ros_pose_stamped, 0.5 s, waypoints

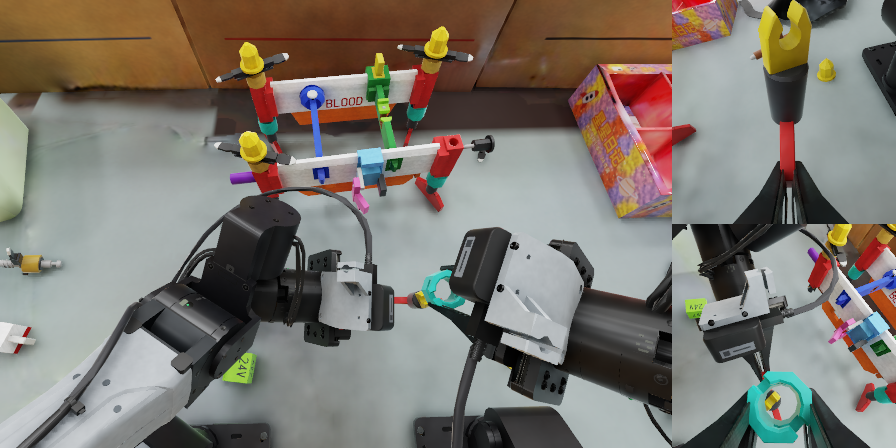R 149 -96 265, 45 62 -64, 89 -39 24, 30. L 173 -52 135, 4 -88 -47, -98 6 -19, 7. Camera 80 6 553, 43 -1 -90, -3 -100 0
right_pose: {position: {x: 0.1494, y: -0.0956, z: 0.2651}, orientation: {x: -0.732, y: -0.535, z: -0.402, w: 0.128}}
right_gripper: {position: 0.0304}
left_pose: {position: {x: 0.1735, y: -0.0517, z: 0.1351}, orientation: {x: 0.551, y: -0.657, z: 0.409, w: 0.312}}
left_gripper: {position: 0.0073}

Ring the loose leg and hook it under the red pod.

right_pose: {position: {x: 0.1453, y: -0.0918, z: 0.2566}, orientation: {x: -0.736, y: -0.534, z: -0.388, w: 0.152}}
right_gripper: {position: 0.0000}
left_pose: {position: {x: 0.1732, y: -0.0518, z: 0.1352}, orientation: {x: 0.553, y: -0.655, z: 0.410, w: 0.314}}
left_gripper: {position: 0.0000}
